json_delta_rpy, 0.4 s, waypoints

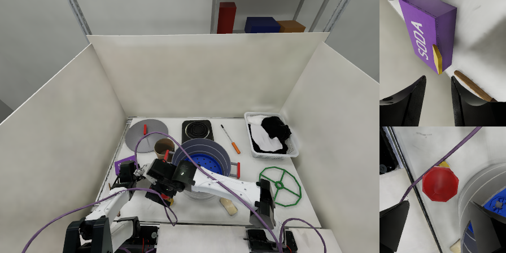R 142 154 193, 13 47 -87, 96 -28 -1, 86. L 270 415 73, 64 32 -70, -64 -30 -71, 34. Camera -75 35 873, 65 4 -76, 3 -100 -2

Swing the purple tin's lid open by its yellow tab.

{"right": {"position": {"x": 3.5, "y": 11.6, "z": -24.3}, "rotation": {"roll": 0.1, "pitch": -0.4, "yaw": -4.2}}, "left": {"position": {"x": 19.0, "y": 5.9, "z": -6.4}, "rotation": {"roll": 0.5, "pitch": -1.4, "yaw": -0.5}}}
